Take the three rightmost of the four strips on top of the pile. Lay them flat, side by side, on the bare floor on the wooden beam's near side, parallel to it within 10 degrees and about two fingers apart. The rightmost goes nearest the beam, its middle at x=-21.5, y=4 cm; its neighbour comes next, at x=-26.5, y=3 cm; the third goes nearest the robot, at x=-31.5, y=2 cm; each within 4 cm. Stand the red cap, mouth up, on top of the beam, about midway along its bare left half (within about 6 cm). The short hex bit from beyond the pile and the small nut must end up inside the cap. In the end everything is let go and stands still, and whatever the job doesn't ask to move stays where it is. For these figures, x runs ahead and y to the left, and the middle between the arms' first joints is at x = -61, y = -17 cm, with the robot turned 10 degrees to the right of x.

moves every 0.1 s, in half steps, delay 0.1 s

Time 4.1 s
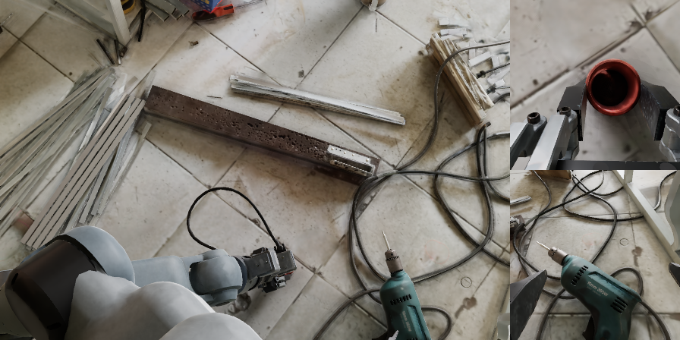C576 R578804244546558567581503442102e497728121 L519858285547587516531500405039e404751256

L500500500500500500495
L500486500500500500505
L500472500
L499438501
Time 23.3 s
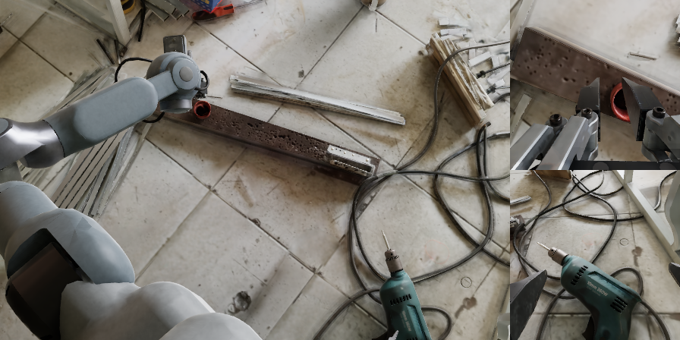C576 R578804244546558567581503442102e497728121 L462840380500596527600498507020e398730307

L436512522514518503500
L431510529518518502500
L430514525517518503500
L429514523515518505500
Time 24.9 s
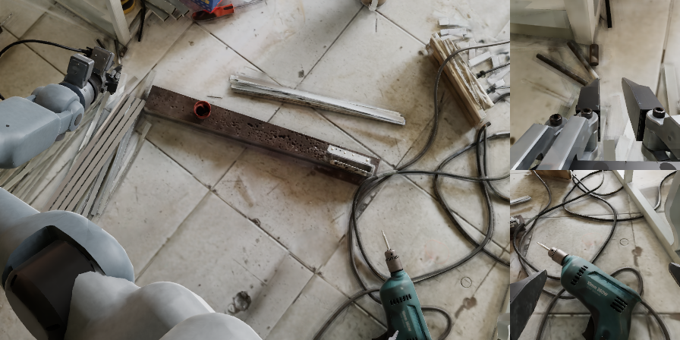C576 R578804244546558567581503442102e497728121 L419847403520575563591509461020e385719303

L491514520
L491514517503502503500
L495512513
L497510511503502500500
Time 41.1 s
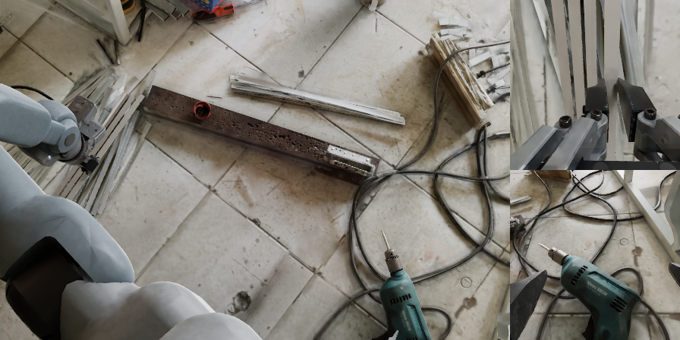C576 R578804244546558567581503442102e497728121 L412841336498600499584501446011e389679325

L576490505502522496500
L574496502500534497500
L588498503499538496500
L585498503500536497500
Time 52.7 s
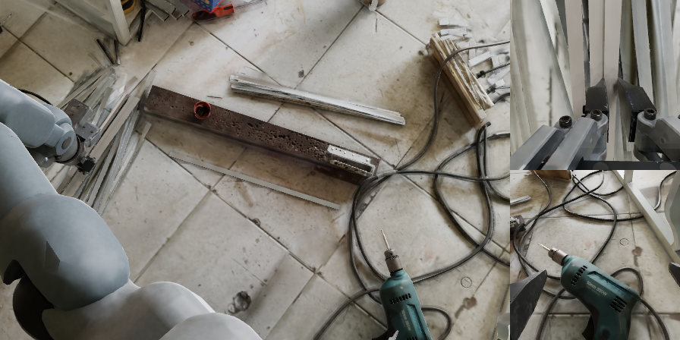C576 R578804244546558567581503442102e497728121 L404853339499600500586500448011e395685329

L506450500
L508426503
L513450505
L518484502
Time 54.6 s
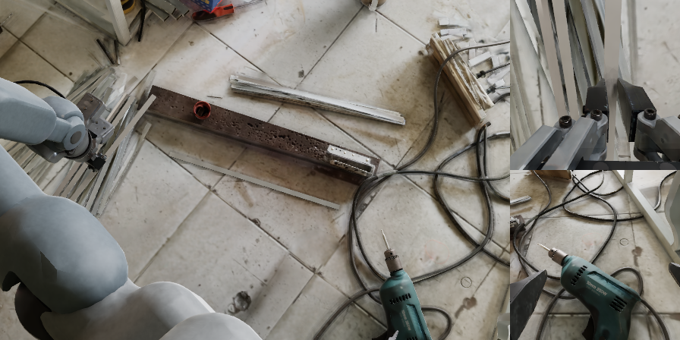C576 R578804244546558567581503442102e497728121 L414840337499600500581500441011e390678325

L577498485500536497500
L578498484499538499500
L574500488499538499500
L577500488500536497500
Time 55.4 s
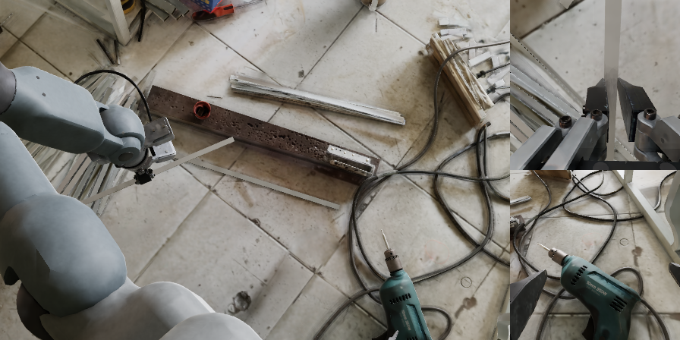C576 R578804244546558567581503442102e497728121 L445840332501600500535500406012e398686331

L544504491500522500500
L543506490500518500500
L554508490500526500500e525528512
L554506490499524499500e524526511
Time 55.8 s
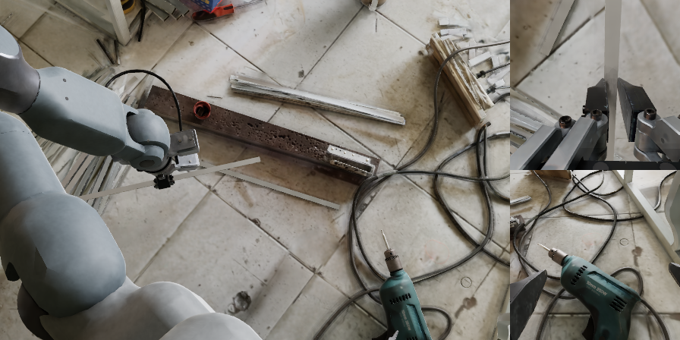C576 R578804244546558567581503442102e497728121 L457841330501600500516500401012e404690335

L551510490499522499500
L553516489500528500500
L551512490500522500500
L547512491500522500500
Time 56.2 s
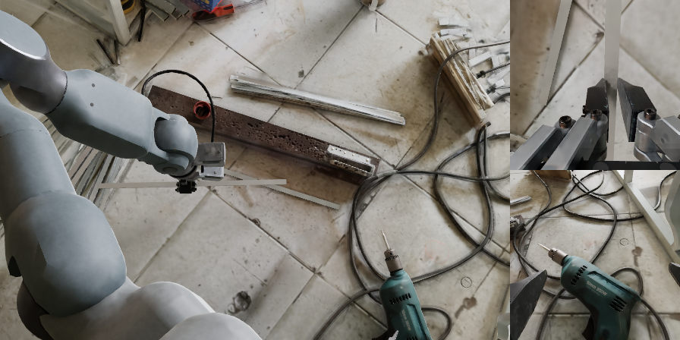C576 R578804244546558567581503442102e497728121 L469843328503600500499500400012e412696338

L555516492501528501500
L550512492499522501500e560512523
L548516493500524500500e567508522
L547524497501530501500
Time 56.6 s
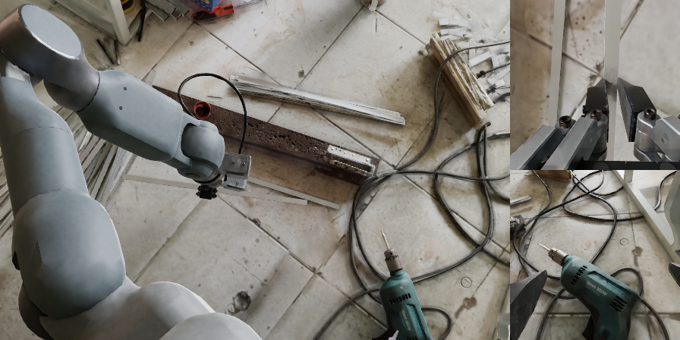C576 R578804244546558567581503442102e497728121 L479846326502600500481500402012e422700341

L541520491500522500500
L533526500501510501500
L524536499e559516507
L524536494499504501500e561514506
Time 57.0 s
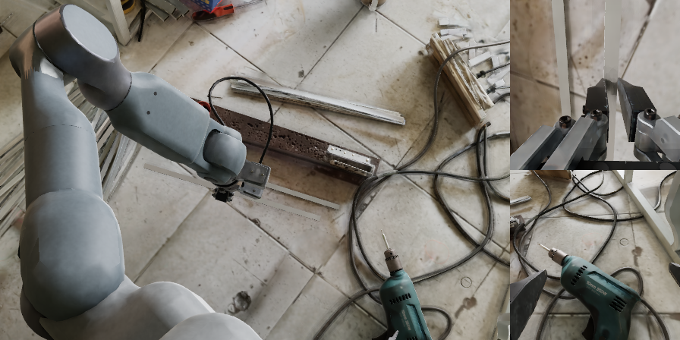C576 R578804244546558567581503442102e497728121 L489851324503600499470500405012e433703343

L514528503
L511522503
L507518499
L504518496e535500502
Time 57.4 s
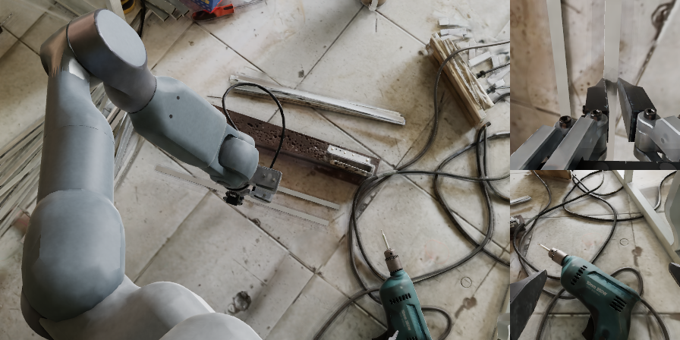C576 R578804244546558567581503442102e497728121 L493855324503600500468500405012e442705344

L503516497e539496504
L500514503
L500514506
L499514501
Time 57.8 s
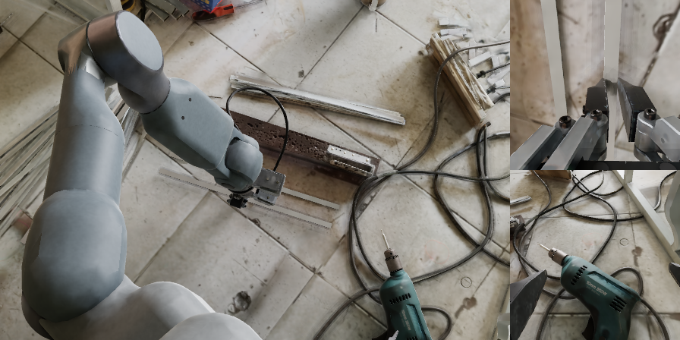C576 R578804244546558567581503442102e497728121 L494857324503600499468500405012e447706344

L497512497e525498501
L497510497e530494502
L497504506501502501514
L494502505501502501509
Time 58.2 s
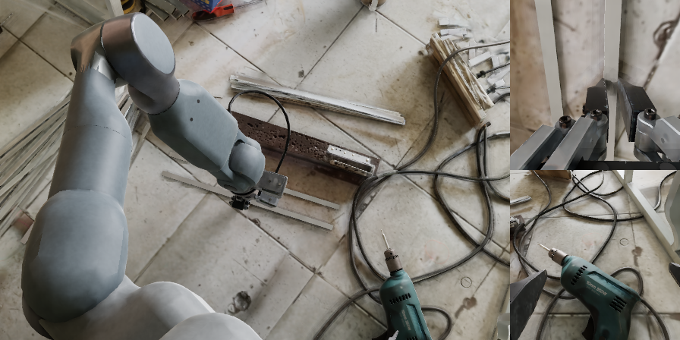C576 R578804244546558567581503442102e497728121 L495859323502600499468500405014e451706344

L494502503501500501506
L496502501
L494502500
L496502498
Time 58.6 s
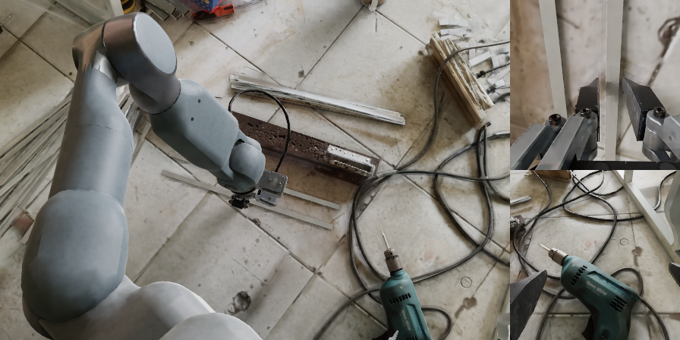C576 R578804244546558567581503442102e497728121 L495859324502600500468500405021e449704345

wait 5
L486466502500494500500
L472434505500488500500
L454446510499476499500
L445476508499470499500
L452492507499476499500e465482500
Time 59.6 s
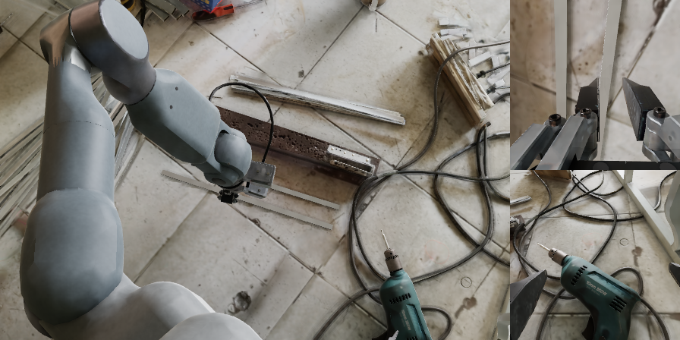C576 R578804244546558567581503442102e497728121 L485851326501600500484500401021e440699346

L453494503499476499500e467482500
L442490511500472500500
L444494511500478500500
L445496505500476500500
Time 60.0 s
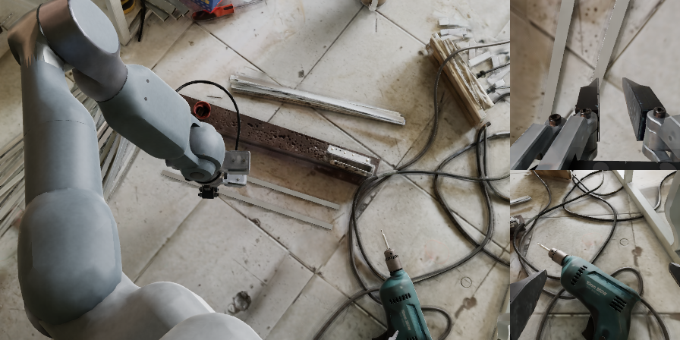C576 R578804244546558567581503442102e497728121 L474850328501600500501500400021e430695345

L440492507500470500500
L447494506499476501500
L452494507499476499500
L444492511500470497500
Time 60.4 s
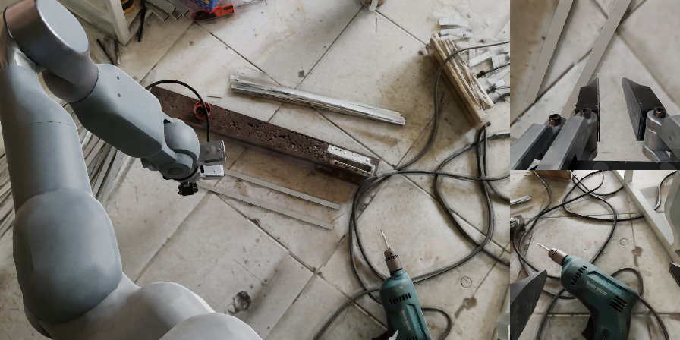C576 R578804244546558567581503442102e497728121 L463849329502600500520500402021e420693342

L445494508500476500500
L449494507500478500500
L443492510500470500500
L446496510499476501500
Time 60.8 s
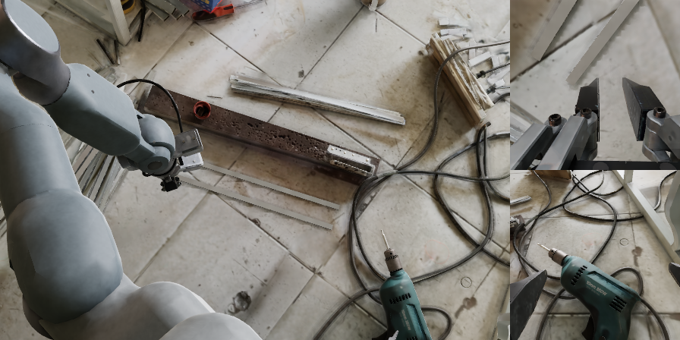C576 R578804244546558567581503442102e497728121 L450848331501600500539500408021e412690339

L450496511500476500500
L442492514501470499500
L443494512501476501500
L446496510500476500500
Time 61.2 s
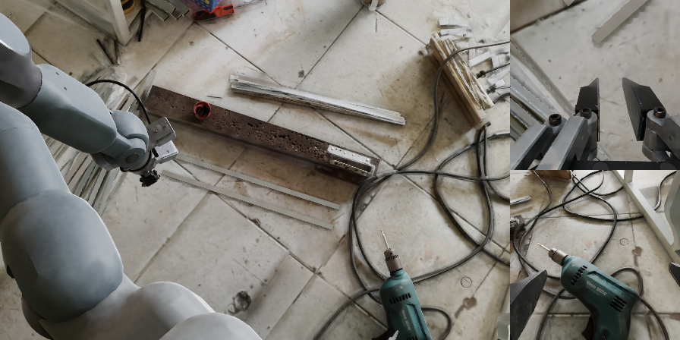C576 R578804244546558567581503442102e497728121 L438847333500600500555500417021e404687336

L443494512500470500500
L442494514501476501500
L447494511500476500500
L439494511500470500500
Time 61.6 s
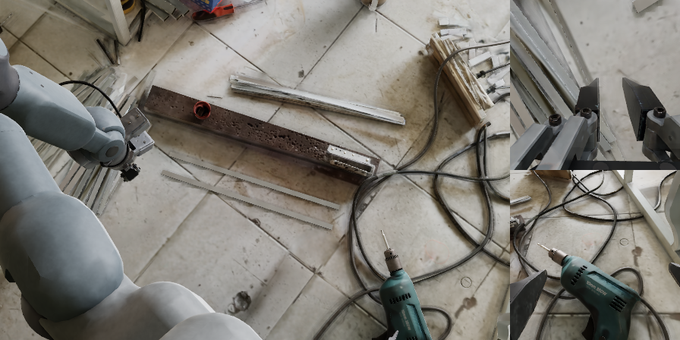C576 R578804244546558567581503442102e497728121 L429846335500600499570499428021e399684332

L442496514501476501500
L443498512500476500500
L440498512500472500500
L439498514501476501500
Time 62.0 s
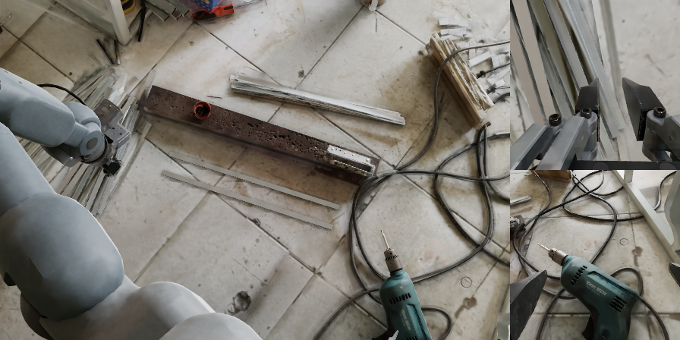C576 R578804244546558567581503442102e497728121 L418845337500600499581499442021e395682330

L452502510501490501500
L460504510
L463506507
L467504506
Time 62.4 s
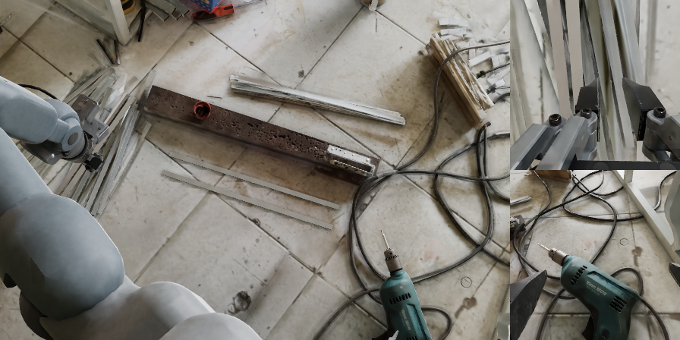C576 R578804244546558567581503442102e497728121 L409846339500600500585500448021e394681329

L474502505
L481502507
L483502505
L484502504
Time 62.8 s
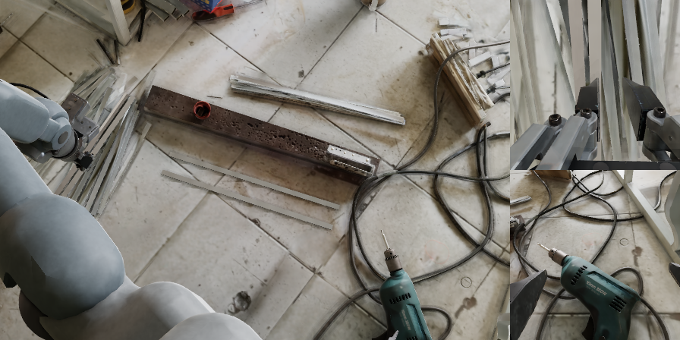C576 R578804244546558567581503442102e497728121 L404846340499600500585500448021e394681329

L486502502
L484502504
L489502502
L496500501
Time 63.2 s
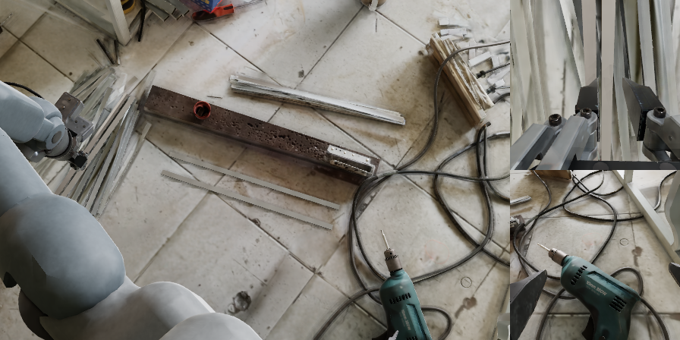C576 R578804244546558567581503442102e497728121 L401847340499600500585501448021e394681329

hold
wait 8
L501514501500498500500
L503528500
L499530496
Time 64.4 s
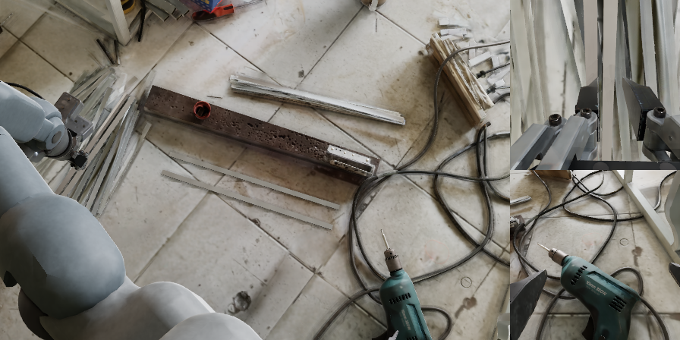C576 R578804244546558567581503442102e497728121 L403849341500600500586500448021e395683330

L490524495
L490516498
L493512498
L493508498
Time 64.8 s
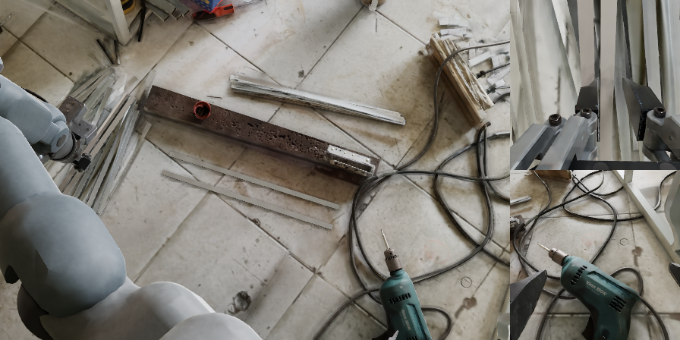C576 R578804244546558567581503442102e497728121 L402853340500600500586500448021e399686332

L494506497
L494504497500500500493
L496502498500500500493
L494504497499500501495
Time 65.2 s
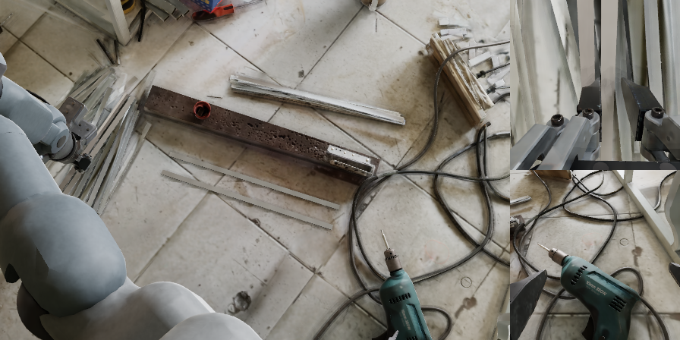C576 R578804244546558567581503442102e497728121 L402853340500600501586500448015e400687333

L494504497
L497502497499500501494
L496502498500500500494
hold
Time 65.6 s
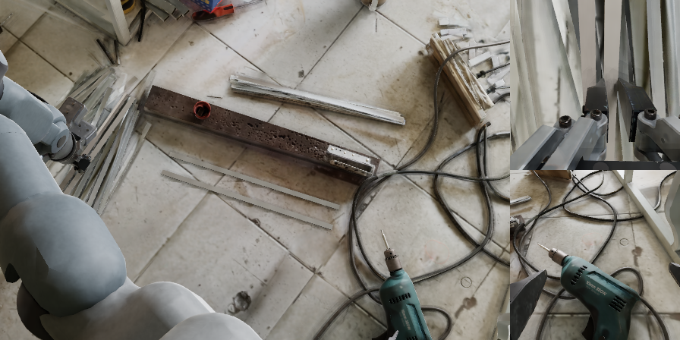C576 R578804244546558567581503442102e497728121 L402854340500600500585500448012e400688333

hold
hold
L497492500
L497482500
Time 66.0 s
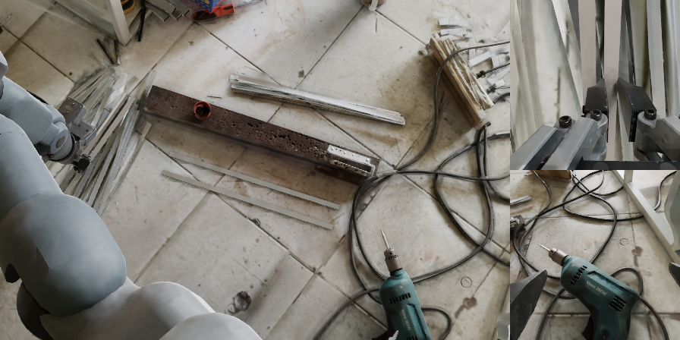C576 R578804244546558567581503442102e497728121 L401853340500600500585500448012e399687332

L500450500
L506424500
L511450503
L520486503
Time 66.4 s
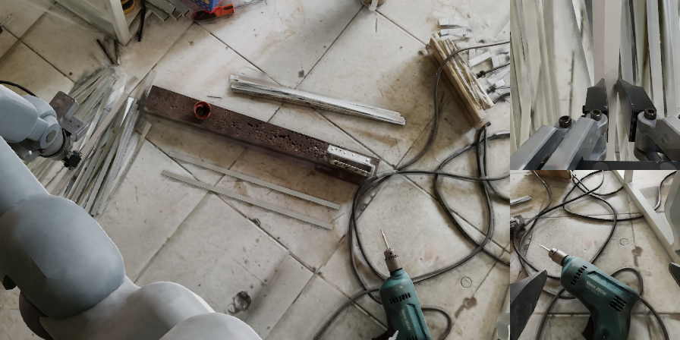C576 R578804244546558567581503442102e497728121 L399843340499600500586501448012e391679326

L514500503
L506500503
L506500503
L504500502
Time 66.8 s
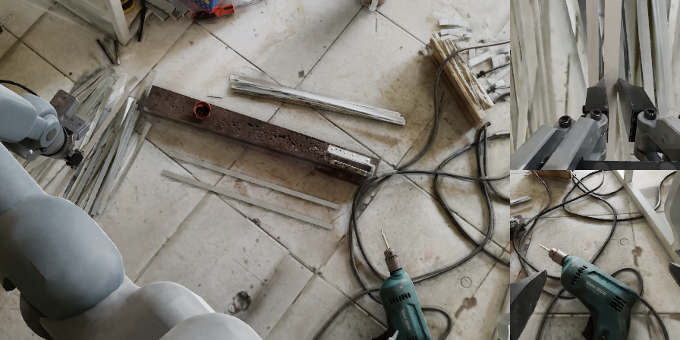C576 R578804244546558567581503442102e497728121 L401843340500600500586500448012e390678325

hold
hold
hold
L529490492500504500490
L556480486500510500490
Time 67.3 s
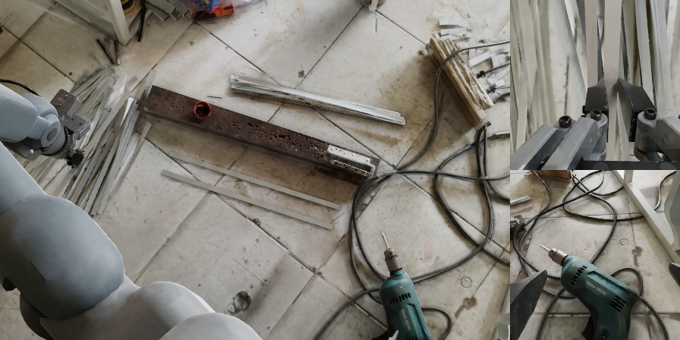C576 R578804244546558567581503442102e497728121 L402842340499600500585501448012e390678325

L566478485500510497504
L566486485500520497500
L568494485499532499500
L550498489499520499490
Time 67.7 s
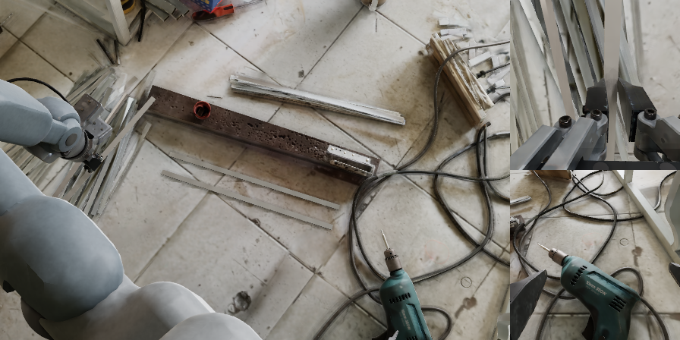C576 R578804244546558567581503442102e497728121 L415839337499600500575501434012e389677325

L551498490500520497490
L554500487500532500504
L550500489499522499500
L551500490500520497500
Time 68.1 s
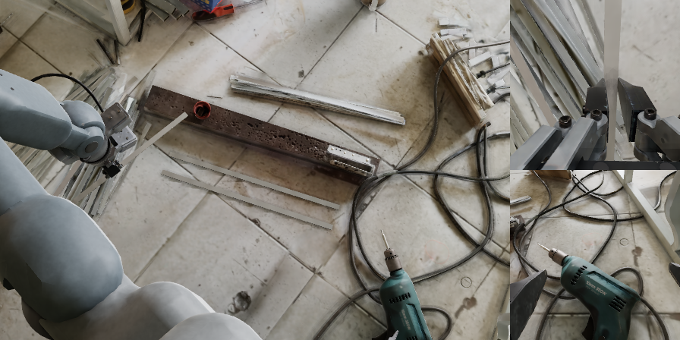C576 R578804244546558567581503442102e497728121 L426839335501600500563500423012e392679327

L554500487500530500490
L546500487499522499490
L547500489500522497504
L554504485500532500500
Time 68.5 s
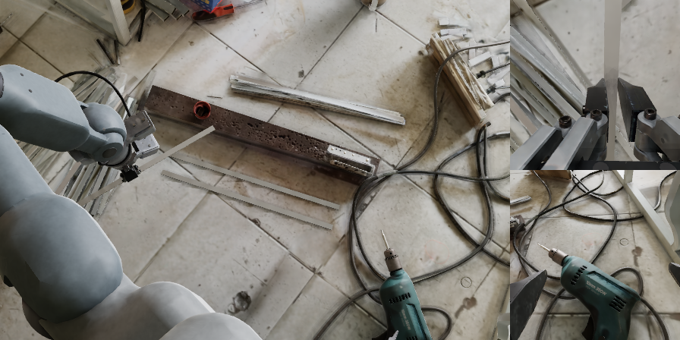C576 R578804244546558567581503442102e497728121 L434839334501600501548500412012e396682330

L546502484499522499500
L544502486500520500490e514518509
L551506482500530500490
L547506480497522497504
